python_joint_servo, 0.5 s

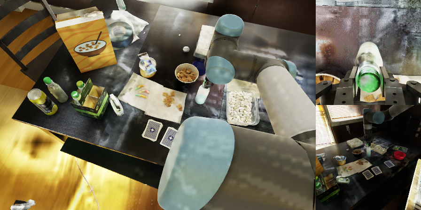R joints -196 -71 101 -120 -90 89, 593 -28 161, 0 0 -100, -97 25 0, 26. Camera 134 173 855, 45 0 -89, 0 -100 0
arm.servo_j([-3.418, -1.237, 1.760, -2.092, -1.570, 1.548])
arm.gripper.move(0.026)

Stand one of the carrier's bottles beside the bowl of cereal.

arm.gripper.move(0.050)
